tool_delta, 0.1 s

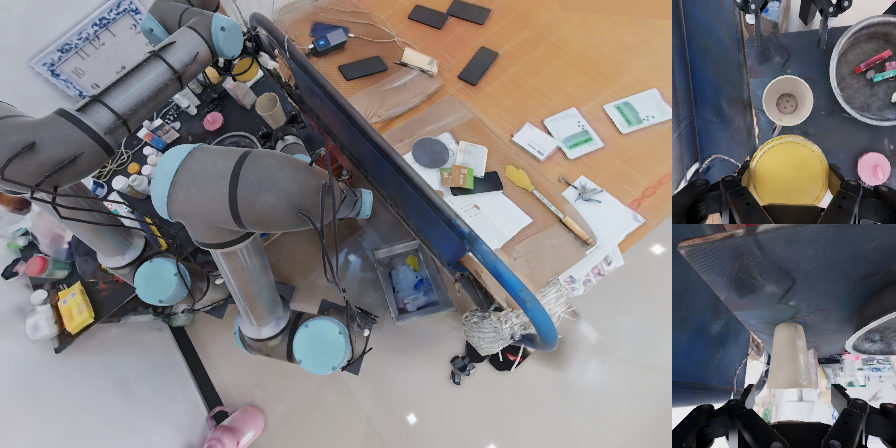R -336 787 539, -43 42 80, -88 0 -47, 87. L -414 731 681, 0 100 -1, -88 -1 -47, 82. Camera 909, -18 95 25, 98 19 0

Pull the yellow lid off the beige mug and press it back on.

R500500500500500500501 L543499516500500500459
